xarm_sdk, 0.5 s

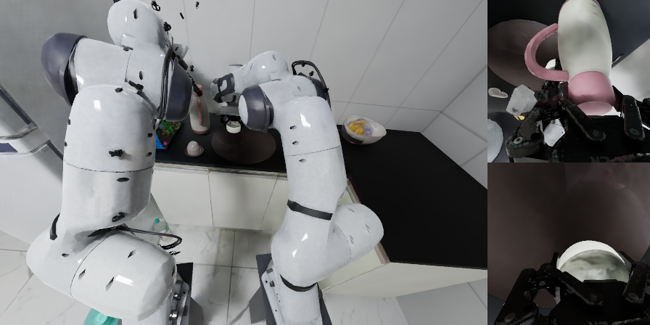R 725 -80 36, -1 0 -100, 18 98 0, 85. L 751 101 247, 18 -51 -84, 94 34 0, 62. Camera -114 8 611, 69 -14 -71, -13 -99 7
right.set_servo_cartesian([725.2, -80.3, 36.3, 179.9, -0.5, 169.7])
right.set_gripper_position(824)
left.set_servo_cartesian([750.7, 100.9, 246.8, 180.0, 32.6, 110.0])
left.set_gripper_position(596)

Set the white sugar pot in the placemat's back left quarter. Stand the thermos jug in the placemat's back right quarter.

right.set_servo_cartesian([728.8, -72.3, 23.3, 179.7, -0.3, 169.7])
right.set_gripper_position(430)
left.set_servo_cartesian([750.9, 101.0, 246.8, 180.0, 32.7, 110.0])
left.set_gripper_position(205)
